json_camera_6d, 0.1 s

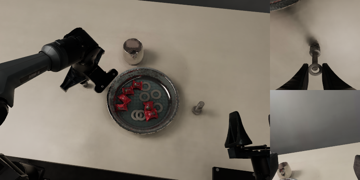R 261 62 514, -7 -92 38, 95 6 31, 100. L -161 -41 746, -19 26 95, -62 71 -32, 18. Camera 741, 0 -42 -91
{"right": {"position": [0.261, 0.062, 0.514], "rotation": [0.311, -0.385, -0.869, 0.948, 0.056, 0.314], "gripper": 0.100}, "left": {"position": [-0.161, -0.041, 0.746], "rotation": [0.759, 0.651, -0.021, -0.621, 0.715, -0.321], "gripper": 0.018}}

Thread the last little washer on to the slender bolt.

{"right": {"position": [0.261, 0.062, 0.514], "rotation": [0.311, -0.385, -0.869, 0.948, 0.056, 0.314], "gripper": 0.100}, "left": {"position": [-0.161, -0.043, 0.750], "rotation": [0.758, 0.652, -0.021, -0.623, 0.713, -0.321], "gripper": 0.012}}
